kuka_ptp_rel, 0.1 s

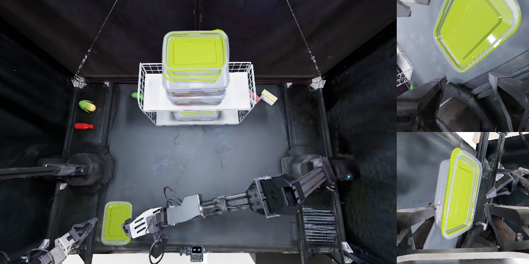R joints 14 50 -35 -166 -17 75, -194 248 82, -27 80 -54, -17 51 84, 56. L joints -95 3 37 28 85 -58, -198 387 87, 46 -52 -72, -47 54 -70, 56. Camera -3 -3 771, 22 0 -97, 0 -100 0

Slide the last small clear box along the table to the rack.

R: PTP_REL {A1 0.07, A2 1.28, A3 -0.74, A4 0.24, A5 0.48, A6 -0.26}
L: PTP_REL {A1 0.73, A2 1.30, A3 0.63, A4 0.51, A5 -1.86, A6 -0.65}
L: GRIP(54.9)
